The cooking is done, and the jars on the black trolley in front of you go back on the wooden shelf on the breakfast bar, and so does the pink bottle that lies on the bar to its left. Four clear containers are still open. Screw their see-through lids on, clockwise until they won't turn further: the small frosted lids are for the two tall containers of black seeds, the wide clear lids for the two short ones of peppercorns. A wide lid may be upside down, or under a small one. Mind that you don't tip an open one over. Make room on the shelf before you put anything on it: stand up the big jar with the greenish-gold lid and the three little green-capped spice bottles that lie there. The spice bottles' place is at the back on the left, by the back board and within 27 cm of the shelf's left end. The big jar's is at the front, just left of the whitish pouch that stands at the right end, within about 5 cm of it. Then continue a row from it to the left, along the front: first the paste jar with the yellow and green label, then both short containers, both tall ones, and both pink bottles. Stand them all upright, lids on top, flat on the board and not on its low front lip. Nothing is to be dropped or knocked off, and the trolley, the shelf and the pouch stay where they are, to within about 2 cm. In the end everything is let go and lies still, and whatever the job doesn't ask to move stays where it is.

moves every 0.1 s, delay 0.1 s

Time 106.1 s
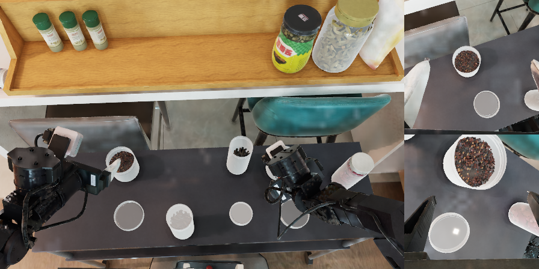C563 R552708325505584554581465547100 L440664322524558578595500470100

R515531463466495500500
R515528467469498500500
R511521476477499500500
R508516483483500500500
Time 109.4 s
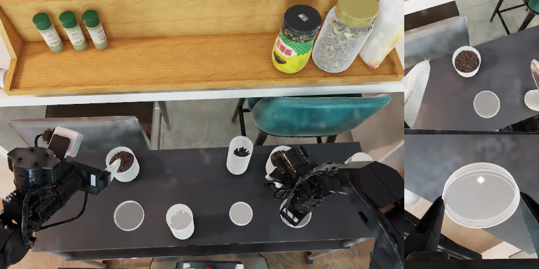C563 R556726306501600499568500573078 L440664322524558578595500470100

R441485503499477500490
R437492504500483501490
R435497504505487501490
R435499504509491501490
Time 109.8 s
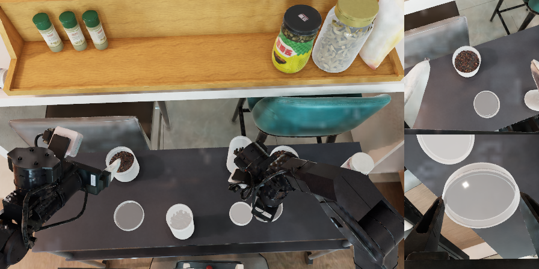C563 R534720309501600501546499589078 L440664322524558578595500470100

R436499506508491501490
R437499510505490500490
R447504515501484498490
R457509517498477497490
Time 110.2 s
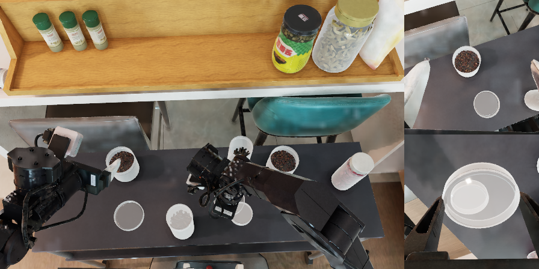C563 R510719313499599510533490594078 L440664322524558578595500470100

R468517514494475498490
R474522510492475498490
R486525505494486498490
R495527503497496499490
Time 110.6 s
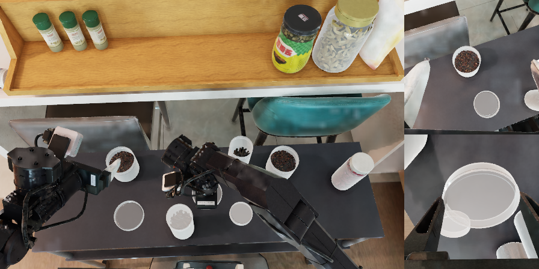C563 R497724318499600503499497600078 L440664322524558578595500470100

R501516500
R501506500
hold
hold
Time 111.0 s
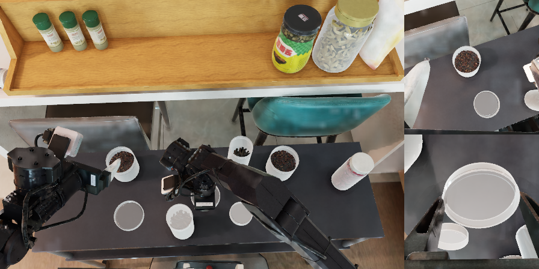C563 R497730318500600501496499600078 L440664322524558578595500470100

hold
R500503501
R500506502
R500509502
R501511501
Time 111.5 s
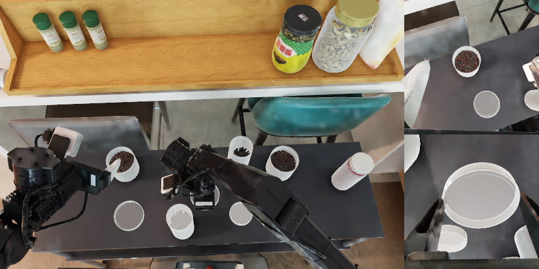C563 R497730318499600502496498600078 L440664322524558578595500470100

R501510500500500499490
R501509500
R500506500
R501503500
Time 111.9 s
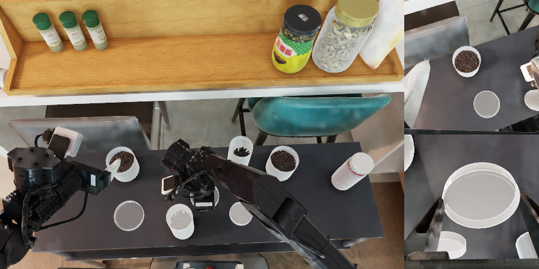C563 R497733319499600502496498600078 L440664322524558578595500470100

R501502500501500500518
R500501500501500500518
R501500499500500499514
hold
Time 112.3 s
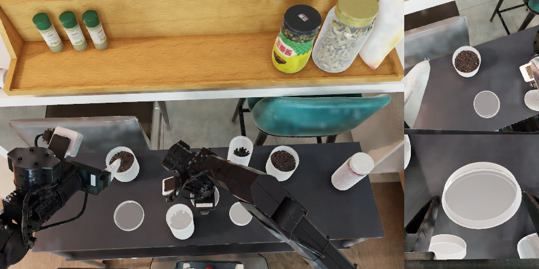C563 R497734319500600502496498600093 L440664322524558578595500470100

hold
hold
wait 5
R500491500
R500482500
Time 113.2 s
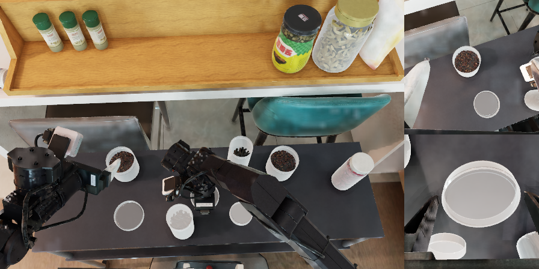C563 R497734319501600502496498600094 L440664322524558578595500470100

R498474500
R498470501
R498467504502500505500
R499465506503500508500
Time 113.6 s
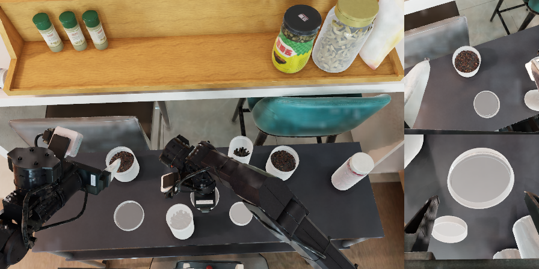C563 R497724318500600502496498600094 L440664322524558578595500470100

R505457513504501512500 L508507501495501500500
R509450519506502514500 L516515502490501500500
R518444524508505515500 L528527504484501501500
R523440525510506516500 L536536505479500503500
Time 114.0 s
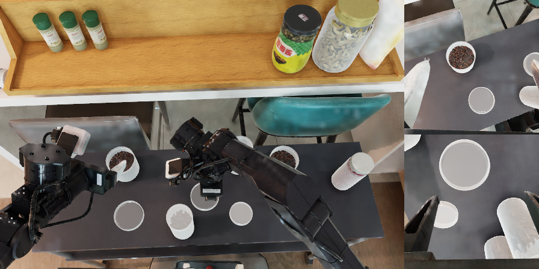C563 R499710323486599508498492600094 L444668322525564573595497470100

R535445521509510515500 L544543505476500504500
R543450516507513514500 L547546505475500505500
R552458507504515513500 L548548504476499506500
R557462503503517514500 L547548503477497507500
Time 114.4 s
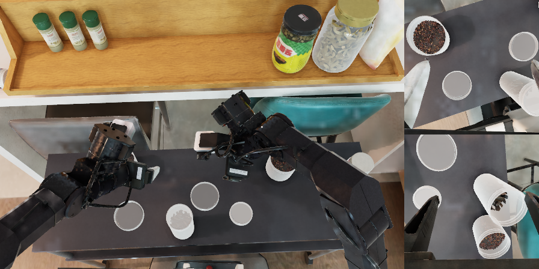C563 R513691330470593520515483598094 L460683323521584550596492474100

R561467497503519514500 L547549502478497507500
R562470495503520514500 L547550501479497507500
R563473491504520514500 L546551499480496507500
R564475490505521513500 L546551498481496507500
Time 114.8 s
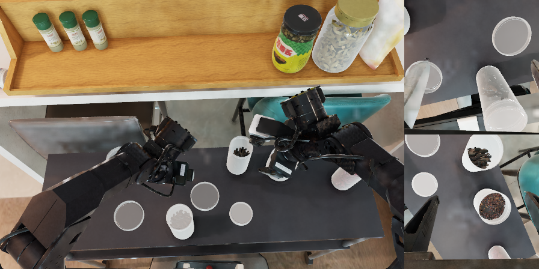C563 R536680329460586532542486590094 L478701323511596525598494483100

R564476488506522513500 L541547496484496506500
R563478487507523514500 L536544494486496505500
R564480486509524514500 L525534492490497504500
R564482484509526514500 L518525493494498503500
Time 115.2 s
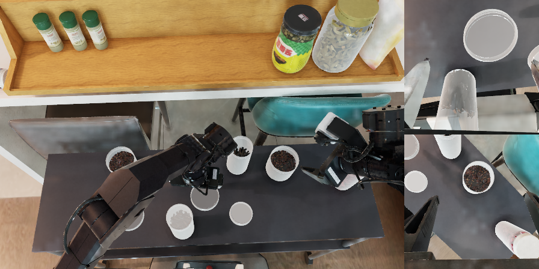C563 R560672325457575550569491572094 L493717321502600505599498490100

R559484484509525513500 L509512495497499502500
R554486486508524511500 L505504499
R541490489506519509500
R530493492505514507500
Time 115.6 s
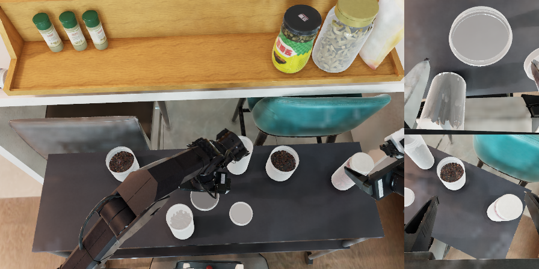C563 R581666319465562570589498546094 L496722319500600502600500491100

R515496495503507503500
R506499498501503500500
hold
hold
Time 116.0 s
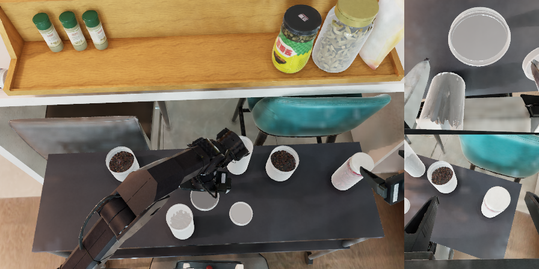C563 R587665317469558575593500537094 L497722319500600502600500491100

hold
L500510499
L501520499
L500525498
L500525497498500500500
L500521497
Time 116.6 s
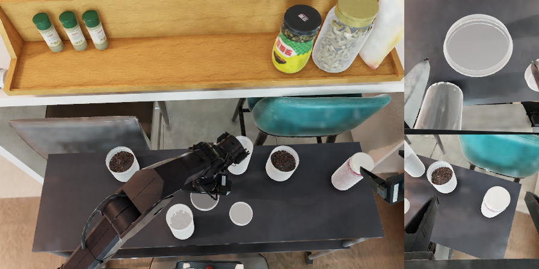C563 R587665317470558575593500537094 L497728319501600502600499491100

L500518498
L500511498500500501460
L500505498500500501460
L500501499500500500460
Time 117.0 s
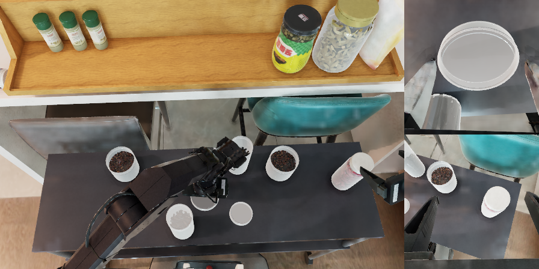C563 R587665317470558575593500537094 L497733319501600501600499492083

L500500500500500500460
L499501500500500500460
L499501500500500500460
hold
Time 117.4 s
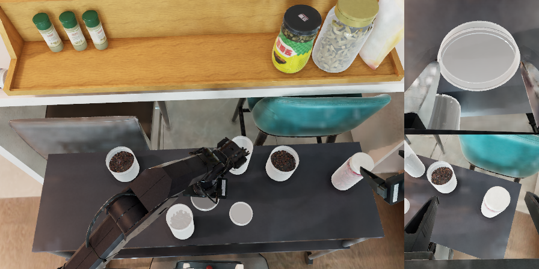C563 R587665317470558576593500537094 L497734319501600501600499492079

hold
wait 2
R489502503500496502505 L500490500
R478505506500492504505 L500481500
R460510510500486507500 L496471505501503495490
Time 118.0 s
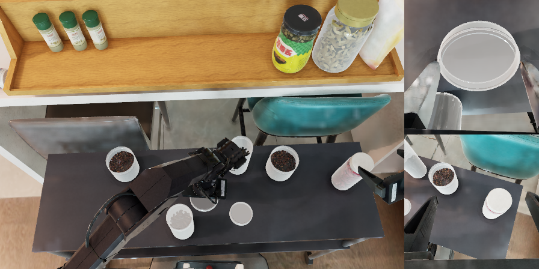C563 R583665318465556575591502541098 L496732318499600499600501492079

R450514513498482508500 L493464510502507490490
R441517514498479508500 L476457513503506488490
R437518516498479508500 L464454516504505488490
R434519514498479508500 L454453512505504488490
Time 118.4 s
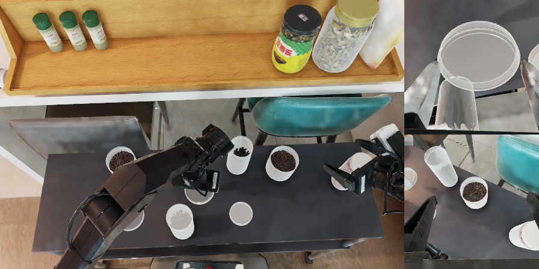C563 R565668324445551566580510559098 L492720321511599500598489482079

R434520513498479507500 L451453509506504488490
R434521512499480506500 L448456503508503489490
R434521512500482506500 L447457501509502490490
R434522510501483505500 L446459496511502490490
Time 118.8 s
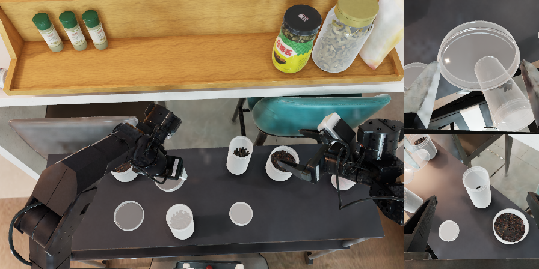C563 R540673330425544549560516578098 L472704324526596506593476473079

R434523509501484504500 L445460495513501491490
R434524508502486503500 L444461492516500492490
R433522509504488503500 L444462490518499493490
R433524507505491503500 L444463487521497495490
